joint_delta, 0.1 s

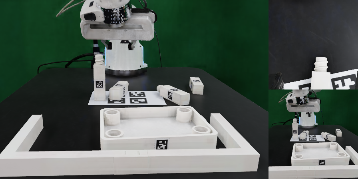R joints -4 -4 -6 -160 3 121 47, 243 -33 143, -56 15 -82, 25 97 1, 51. Camera 1004 -89 232, -95 13 -28, 13 99 1

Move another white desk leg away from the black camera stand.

R509472502406524711521501
